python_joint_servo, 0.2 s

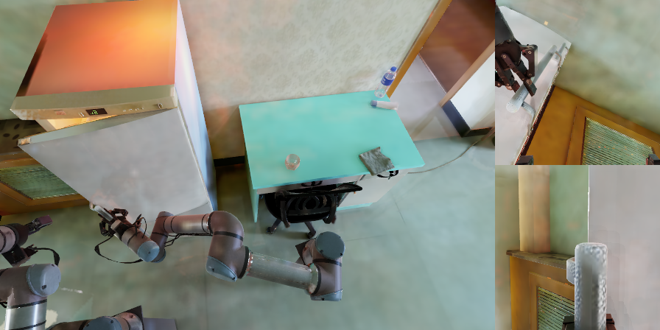R joints 150 -20 52 -206 -116 -176, 474 411 185, 82 56 -11, 57 -82 0, 24. L joints 77 -126 112 -103 -83 -26, 366 535 428, 47 3 -88, -23 97 -10, 87. Camera -138 -43 1331, 47 -17 -86, -35 -94 0
right.servo_j([2.619, -0.341, 0.907, -3.590, -2.018, -3.079])
right.gripper.move(0.024)
left.servo_j([1.338, -2.206, 1.961, -1.792, -1.440, -0.451])
left.gripper.move(0.087)

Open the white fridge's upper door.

right.servo_j([2.641, -0.387, 0.994, -3.625, -2.013, -3.083])
right.gripper.move(0.000)
left.servo_j([1.363, -2.200, 1.959, -1.790, -1.440, -0.490])
